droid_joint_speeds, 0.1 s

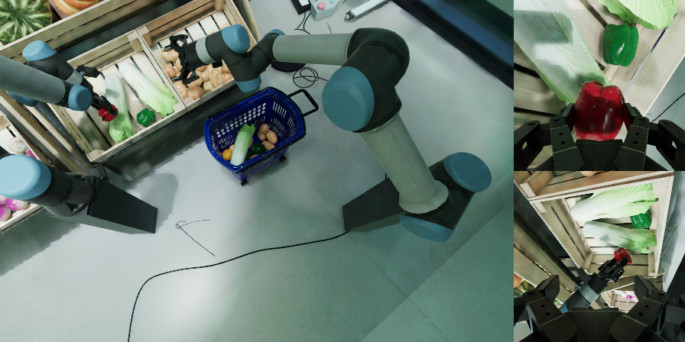R joints -131 -35 67 -177 -64 120, 414 254 763, 15 84 -52, -79 -22 -58, 85. L joints -197 -73 142 -156 -105 6, 358 566 571, -12 -24 -96, -36 -89 27, 54. Camera -221 -29 1475, 33 -1 -94, -1 -100 0

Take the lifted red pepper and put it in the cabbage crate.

[0.00, 0.00, 0.00, 0.00, 0.00, 0.00, 0.00, 0.12, -0.10, 0.07, 0.49, 0.28, 0.12, 0.83]
